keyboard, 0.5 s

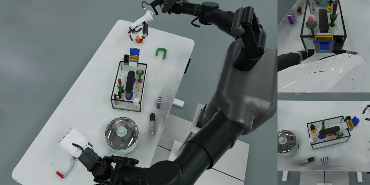R -14 814 828, -14 56 -82, -99 -2 15, 37, tips -30 96 192, -31 165 205, -32 117 142, -51 122 141, -69 129 139. L -240 801 258, -10 90 42, -76 -34 55, 46, tips 11 91 200, 12 166 210, 20 115 147, 38 118 146, 56 125 146. Camera 1002, 0 86 51, 100 0 0

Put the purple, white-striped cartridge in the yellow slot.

R> a9 r14 s35 i7 q9 j3 z7 L> z2
